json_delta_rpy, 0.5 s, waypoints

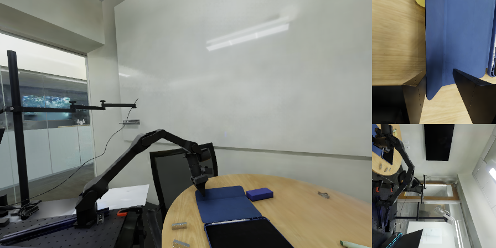R 431 226 37, 28 -29 -91, 20 -92 35, 40. Camera 433 -491 436, -10 99 -7, 99 10 -4

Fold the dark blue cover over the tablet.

{"arm": {"position": {"x": 1.1, "y": -5.5, "z": 3.4}, "rotation": {"roll": -0.1, "pitch": -0.1, "yaw": 0.1}, "grip": 0.00}}
